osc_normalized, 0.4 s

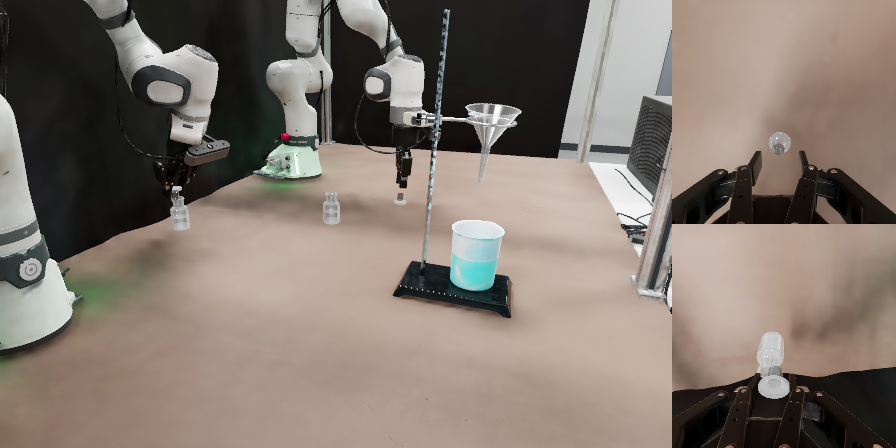R -63 -72 110, -40 5 -91, -16 -99 1, 39. L 413 355 68, -1 1 -100, 39 -92 -2, 50. Camera 712 -914 430, -35 87 -36, 93 37 0

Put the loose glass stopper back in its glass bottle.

[-0.009, 0.027, -0.008, 0.007, 0.015, 0.000, 1.00, -0.007, 0.011, -0.039, -0.010, -0.018, -0.011, -0.13]
